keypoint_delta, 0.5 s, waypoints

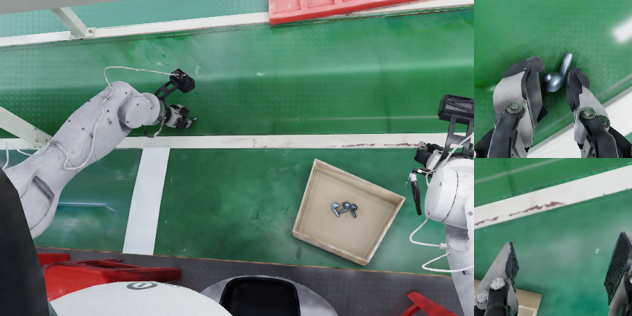R 272 708 267, 21 75 63, 95 0 -32, 80. L -336 850 476, 26 92 28, 75 0 -67, 19. Camera 856, -20 91 37, 98 21 0

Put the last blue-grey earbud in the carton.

R500500500496500502505500498 L507468487484501513512500487
